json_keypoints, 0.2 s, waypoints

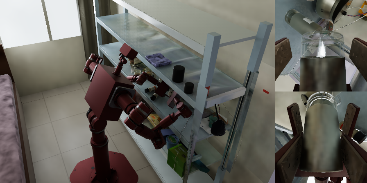R 591 -136 149, 41 86 -31, -62 1 -78, 39. L 625 -118 122, 53 -72 -44, 62 -2 79, 63. Base. Camera -419 -1361 1245, 41 72 -56, 87 -49 0
{"right": {"points": [541.9, -238.5, 186.7, 609.9, -136.2, 172.6, 573.0, -135.4, 126.0]}, "left": {"points": [560.8, -31.0, 174.1, 650.3, -118.8, 154.2, 598.9, -117.0, 88.8]}, "base": [0.0, 0.0, 0.000]}

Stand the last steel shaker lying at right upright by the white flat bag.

{"right": {"points": [542.0, -238.8, 186.6, 606.0, -136.3, 167.6, 577.0, -135.8, 130.8]}, "left": {"points": [555.0, -22.3, 181.1, 644.1, -110.2, 161.1, 594.2, -108.2, 96.6]}}
